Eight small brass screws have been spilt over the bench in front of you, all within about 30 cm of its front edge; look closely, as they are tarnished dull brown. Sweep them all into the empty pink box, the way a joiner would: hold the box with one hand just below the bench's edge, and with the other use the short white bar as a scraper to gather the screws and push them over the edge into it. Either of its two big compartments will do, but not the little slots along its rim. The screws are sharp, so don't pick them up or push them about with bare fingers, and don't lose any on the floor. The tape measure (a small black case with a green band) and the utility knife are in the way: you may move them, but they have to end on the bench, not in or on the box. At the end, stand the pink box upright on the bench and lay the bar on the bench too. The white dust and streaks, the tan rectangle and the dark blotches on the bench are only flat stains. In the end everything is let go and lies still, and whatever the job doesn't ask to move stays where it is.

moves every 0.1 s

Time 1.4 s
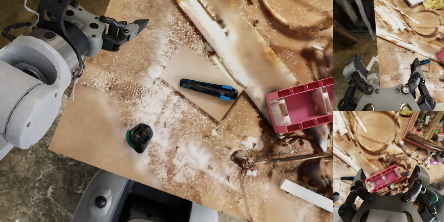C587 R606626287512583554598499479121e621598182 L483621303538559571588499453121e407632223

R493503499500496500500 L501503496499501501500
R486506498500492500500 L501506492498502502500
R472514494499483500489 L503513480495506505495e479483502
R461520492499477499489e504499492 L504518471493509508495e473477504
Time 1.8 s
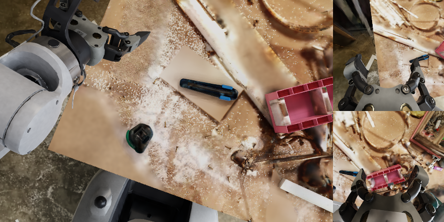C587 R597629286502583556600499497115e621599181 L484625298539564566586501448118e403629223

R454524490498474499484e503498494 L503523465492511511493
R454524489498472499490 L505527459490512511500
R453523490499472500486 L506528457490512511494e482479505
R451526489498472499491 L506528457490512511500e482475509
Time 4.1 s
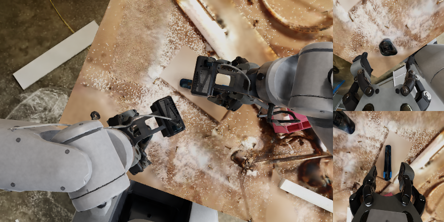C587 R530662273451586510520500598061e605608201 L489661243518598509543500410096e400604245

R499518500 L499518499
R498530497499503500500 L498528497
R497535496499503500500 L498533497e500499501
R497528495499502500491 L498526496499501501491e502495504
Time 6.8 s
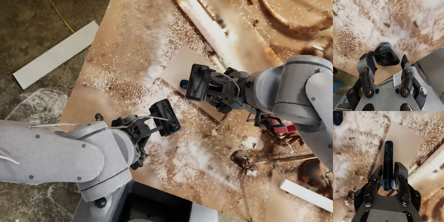C587 R530671270451587510523502597031e605612198 L488672242517598508543500410070e400604245

R506435501 L504478502e503485510
R521440490503500500490 L511477514e509483515
R536456478 L516478525
R552478466 L528487542
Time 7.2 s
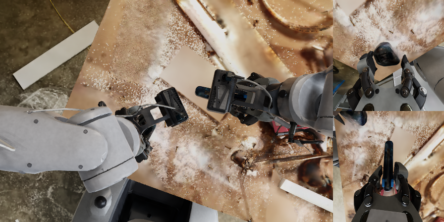C587 R536654264451587510523502597031e613604194 L491665247517598507543499410070e402599249

R557488460 L538494552
R560496458501500500490e533481438 L544497554501501499490e543493526
R561499459e526480437 L547497551e547489526
R565503462 L550498549501503500490
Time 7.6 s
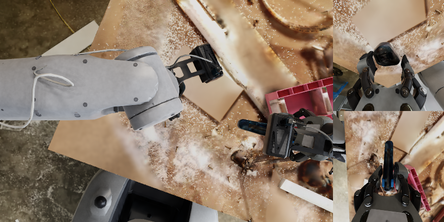C587 R561652245450586510521501598031e626597168 L510665270517598507541500409070e420598259

R565505464 L553498545501503500490
R558510472501503498490 L556498539500503500490
R538508483500502499490 L535498521e536488509
R519506492500499500490e504455497 L537498520500502499490e538486506
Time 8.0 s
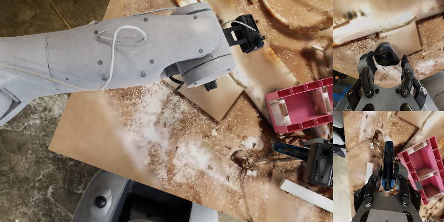C587 R578657234451587510523502597031e629589153 L528665283517598506538499407070e440596263

R531504491e501438500 L524499516
R538522490e500456499 L529504515501502499490
R543539487e500474499 L533514516500503500490
R535543489e500487504 L526518511
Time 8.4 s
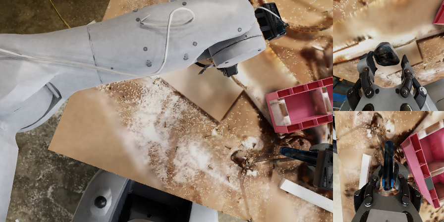C587 R586665232450586511520500598031e629578153 L538668289517598507535500406070e452595263

R517534494 L511520503
R502516503 L502517499e505500499
R500509502 L502511497e503497500
R500502503 L502502500
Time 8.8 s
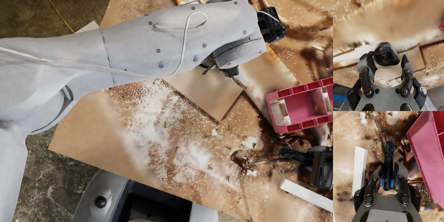C587 R590675230451586510521501598030e629578156 L540674290517598506535500406070e456596262

R501500503e500495504 L502500500
R502500502500501500531e500495504 L502500500500501499526
R502500501500501499531 L502500500500501499526
R502499502501500499526 L502500500500500499522
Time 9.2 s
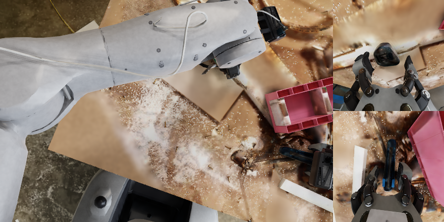C587 R590676229451587510522501598055e629577157 L541674290518598507535500406091e456596262

R501497504501500500508 L501500499500500500506
R500497503
R500498502
hold
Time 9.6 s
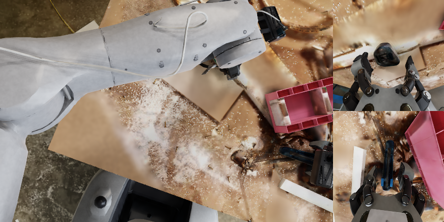C587 R590675230451586511522501597059e629577157 L541674290518598507535500406094e456596262

hold
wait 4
R500497500 L500489500
R500494500 L500478500
R500485500 L503454500
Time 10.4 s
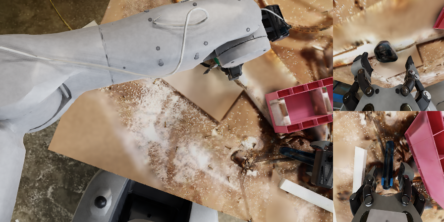C587 R590673230451587510522501598059e629576156 L540668289517598506535500406094e456593263

R500478500 L504437499501500498500
R500473498e499491484 L522443489503501492492
R501472493501502500500e499493477 L535460477505502487492
R501478485501505500500 L549483462505504484483e505500499
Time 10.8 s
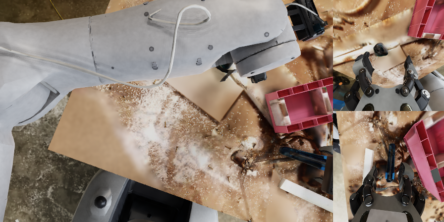C587 R590665228451587510523502597059e629574151 L548650285526596509534500406088e454587264

R500484478502507500500 L556495457506504482487e511510496
R495494475501510499500 L557503452506505482481
R495495486502508500500 L533504469503504489487
R494495496504504503500 L509503487500502498493
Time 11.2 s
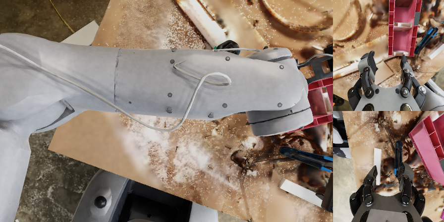C587 R590661220455588517534499594059e626586133 L568649269548587514529499404065e459592263

R499500496
R499503495e500494499
R499501497e501494502
R500503497
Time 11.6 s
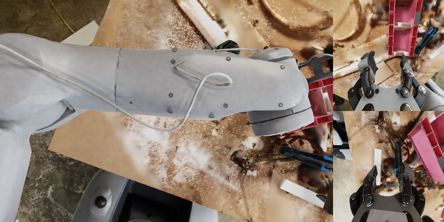C587 R589661219454587518535499594059e625586131 L568649269548587514529499404065e459592262

R500503498
hold
hold
hold
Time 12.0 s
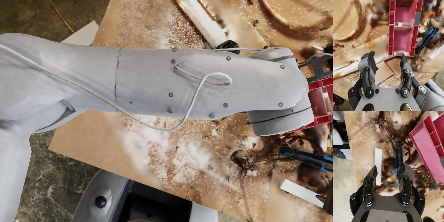C587 R589661219454587518535499594059e625586131 L568649269548587514529499404065e459592262

hold
R499506497500501500496 L510500493501500496500
R499512494500502501500 L519501485502501493500
R498516486499503502500 L537504466503503488500
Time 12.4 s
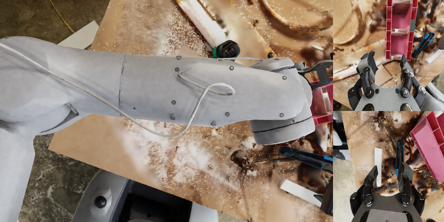C587 R590664218454587519537499593056e625586130 L574649266554582517529500404065e461594261

R498518481499504501500 L551505455505504483500
R497514480499503501500 L542506457503505486500
R497509481 L527506469501503492500
R498504489 L513504488501501496500
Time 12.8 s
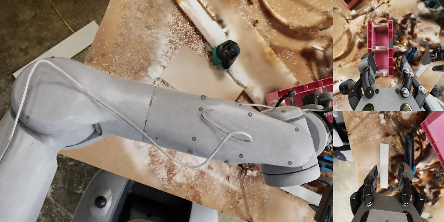C587 R589668212454587520539500592056e622588124 L589650254568571518526500403065e468601257

R498502495 L504503494e502508496
R498500499 L499502500e499506498
hold
hold
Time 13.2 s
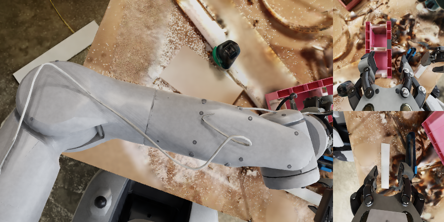C587 R589669211454587520540500592056e622588124 L590650252569570518525500403065e468603256

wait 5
R501502498500501500500 L500510499500500500493
R501504497 L500519499500500500493
R501508495500502500500 L499529499500500501487
R501511493 L500530499500500501490
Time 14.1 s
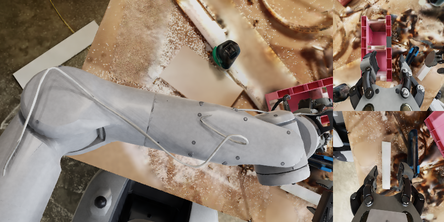C587 R589671209455587520541500591056e621589122 L590658252569570517525500403053e468606255

R500510494500501501494 L500524499500499501494
R500509497500501501494 L500517499
R501507499500501500493 L500508499
R501505499e503494505 L500504500
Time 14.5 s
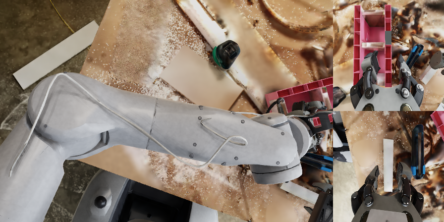C587 R589674208454586521542500591049e621589122 L590663252568571518525500403050e468609253

R501503500500500500460e503494504 L501501501500500500460
R501502499499500500460 L501501501500500500460
R501501500499500500464 L500500500500500500462
R501500501500500500477 L500500500500500500481
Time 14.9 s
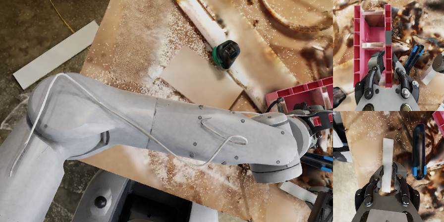C587 R589675208454586520542501591023e622587123 L590663252568571518525500403018e468609253

R501500501500500500478 L500500500500500500482
R501500500500501500478 L500500500500500500482
L500500500500500500482
hold
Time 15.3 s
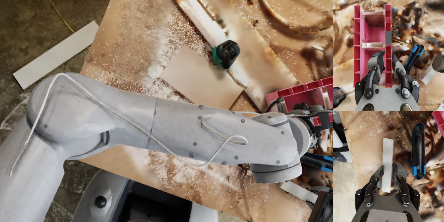C587 R590675208454586521542501591023e622587123 L590663252568571518525500403018e468608253

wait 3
R500493500 L500490500
R499486501 L500481500
R490484506501499500490 L488474501501502499490
R482485510 L476472502501504498490
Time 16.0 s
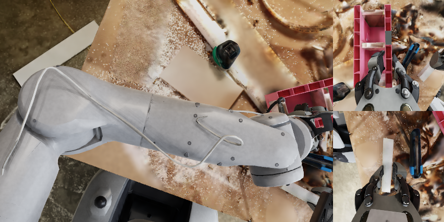C587 R587670209454587521543501590023e622587123 L586657251568571516523500403018e464606256

R475490513501497500490 L454483502500506499490
R472495515501496500490 L439491501500508499490
R467497515500493500490 L431498501501509500490
R464497514500490500490 L430499499501509500490e425501497
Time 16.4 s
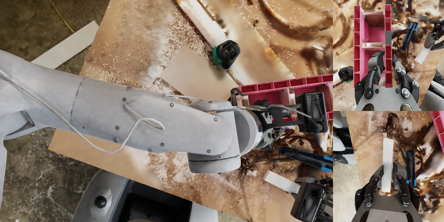C587 R576668215454587519538500593023e625586132 L561655251570571508511500401018e439603260

R461497516500484500490 L430499499500508499490e425500489
R460498517499480500490 L431499500500508499490
R469499514500478500490 L430498501501508499490
R478499510500477500490 L430498502501508500490
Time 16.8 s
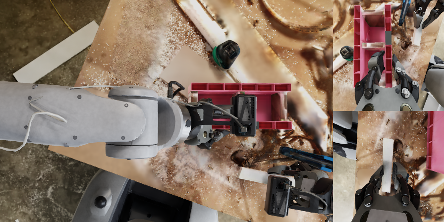C587 R564667220450586507515500599023e629583150 L537655250571570499499500400018e413600255

R487500507500474500490 L429500501500508500490
R489500507500471500490e495492547 L430500501500508500490e441476458
R492501507500471499490 L429501501501507501490e448474454
R493500506500470499490 L430499502501507500490
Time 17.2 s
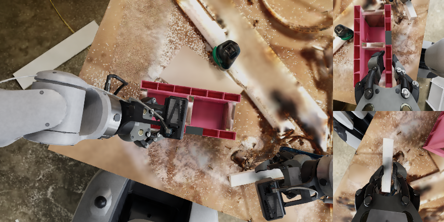C587 R558667222451586485471500596023e626577172 L504655249570570488483499401018e387588237

R499500505500469498490 L430499500501507500490
R499500505500470498490 L429501498501507500490
R498500504500470498490 L431502487500506501490
R496500503500470499490e468478543 L432503481500505502490
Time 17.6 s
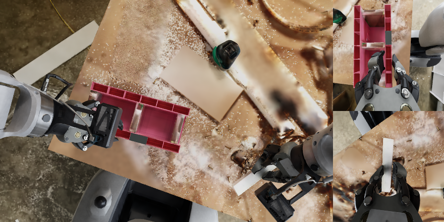C587 R557667224462586466433499574023e617568191 L476655246568570480472501404018e376574218

R495500504500471499490e462474543 L438502469500505501490
R500500504500471497490 L442502461499503501490
R499500504500479498490 L450501450498502501490
R499500502500487499490 L456501444e510449462
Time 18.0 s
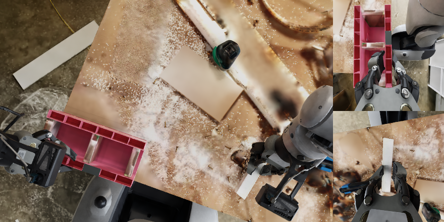C587 R555667225476586456412500547023e606561204 L454655229567570478467501406018e374559199

R501500501500494499490e482486511 L464501441e516448470
Re484486508 L466502438
R504500502 L478501453
R502500501 L486500469
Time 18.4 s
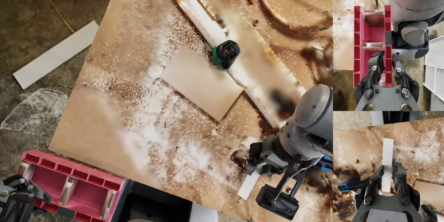C587 R555668225478586455410500544023e601558206 L443656210567571477467500406018e379544190

L494499486
Re496496502 L498499494
Re496496502
hold
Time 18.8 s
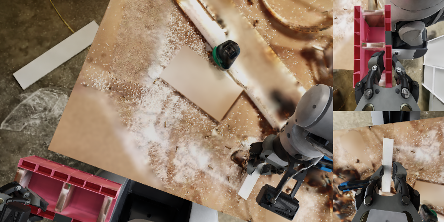C587 R555667225478587455410500544023e600557206 L441656207567571477467499405018e380542188

hold
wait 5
R500508499 L500512500
R500516497 L500524501
R499519495 L499538500
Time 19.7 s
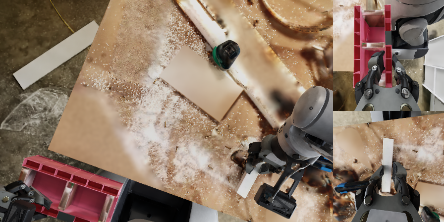C587 R556670225479587456410500544023e600558207 L441660207567571477467500406018e378545192

R499517496 L500547501
R490510503e488505511 L500551500
R481504509e481501514 L500551500
R476501513 L500545499
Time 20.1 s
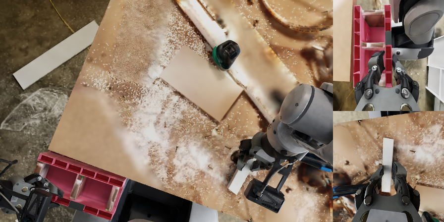C587 R551674227478587455410500544023e596561211 L442682207567571477468500405018e374563207

R474501514 L499539499
R472501514 L508522507
R472501514 L517507513
R471501514e472502514 L527499519
